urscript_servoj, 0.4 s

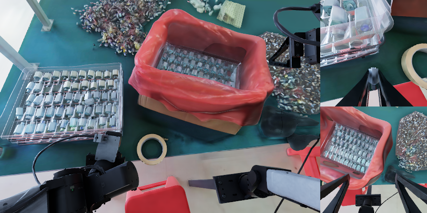R joints -13 77 98 -83 -5 -11, 276 -354 302, 47 -1 -88, -1 -100 0, 98. L joints -75 71 27 -28 -38 -56, 154 128 39, 65 -8 -75, -20 -98 -8, 19. Camera 50 16 550, 44 -11 -89, -11 -99 6
servoj([-0.2228, 1.3407, 1.7065, -1.4551, -0.0945, -0.1847]) # right
rq_move(0) # right
servoj([-1.3143, 1.2396, 0.4660, -0.4876, -0.6628, -0.9729]) # left
rq_move(205) # left

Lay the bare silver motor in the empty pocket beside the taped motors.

servoj([-1.1686, 1.1151, 0.8662, -0.8954, -0.5889, -0.8893]) # left
rq_move(236) # left
